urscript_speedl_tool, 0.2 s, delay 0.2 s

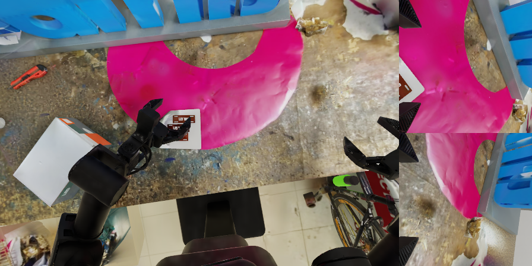R 403 693 28, -41 58 70, 87 0 50, 103. L -118 780 91, 43 68 60, 83 -4 -56, 103. Camera 852, -6 100 1, 100 6 0

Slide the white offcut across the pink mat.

speedl(in_tool([0.000, 0.000, 0.000, 0.00, 0.00, 0.00]), a=5) # right
rq_move(0) # right
speedl(in_tool([-0.030, 0.055, 0.033, -0.03, -0.09, 0.09]), a=5) # left
rq_move(0) # left
